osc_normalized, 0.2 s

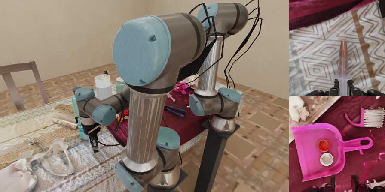R 470 -369 94, 0 0 -100, -74 68 0, 30. L 292 411 38, -1 0 -100, -94 34 1, 16. Camera -324 626 688, 66 -56 -50, -65 -76 0

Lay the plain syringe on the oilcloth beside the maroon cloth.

[0.000, 0.000, 0.000, 0.000, 0.000, 0.000, 0.33, 0.002, -0.003, 0.003, 0.000, 0.000, 0.000, 0.99]
